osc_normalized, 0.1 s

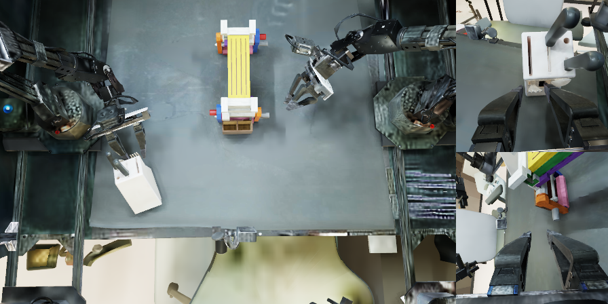R 2 -120 121, -49 72 -49, 71 0 -70, 22. L -121 271 78, -86 -30 -41, -33 94 1, 31. Camera -291 28 1039, 18 1 -98, -1 -100 -1

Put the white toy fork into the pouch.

[0.000, 0.000, 0.000, 0.000, 0.000, 0.000, 0.28, 0.000, 0.000, 0.000, 0.000, 0.000, 0.000, 0.06]
